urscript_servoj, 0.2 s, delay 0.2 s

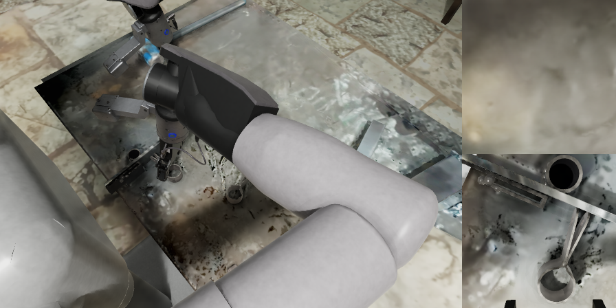R joints 88 9 -102 -102 39 57 47, 256 100 78, -8 15 -98, 88 47 0, 59. L joints -96 59 123 -85 56 -47 -26, 460 347 21, 21 -2 -98, 7 100 0, 47. Camera 129 -237 689, 34 37 -86, 74 -67 0
servoj([1.5405, 0.1609, -1.7815, -1.7861, 0.6751, 0.9890, 0.8222]) # right
rq_move(43) # right
servoj([-1.6766, 1.0293, 2.1469, -1.4918, 0.9725, -0.8139, -0.4583]) # left
rq_move(85) # left

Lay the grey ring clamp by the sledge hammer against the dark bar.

servoj([1.5593, 0.1596, -1.7974, -1.7851, 0.7056, 0.9751, 0.8063]) # right
rq_move(38) # right
servoj([-1.6749, 1.0309, 2.1481, -1.4873, 0.9704, -0.8153, -0.4565]) # left
rq_move(255) # left
